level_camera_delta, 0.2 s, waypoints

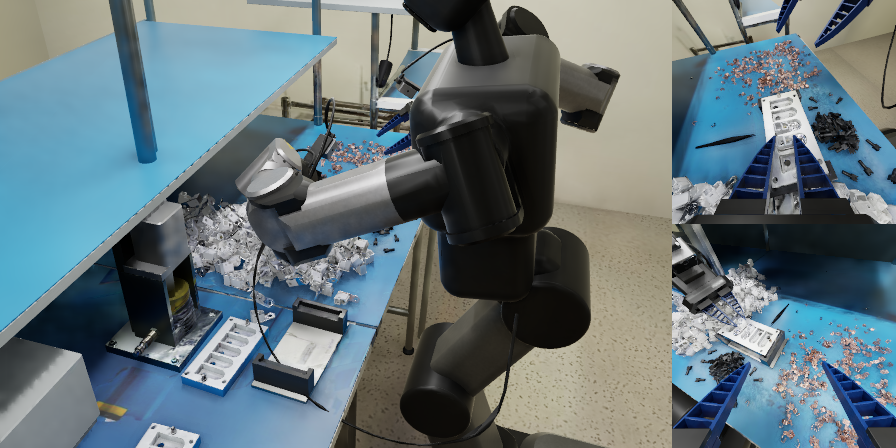R 122 621 1353, -80 59 -10, -11 2 99, 102. L -14 679 1206, 41 57 71, 84 6 -54, 25. Camera 755, 0 54 84, 100 0 0

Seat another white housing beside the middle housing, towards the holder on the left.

L500502500499501501493
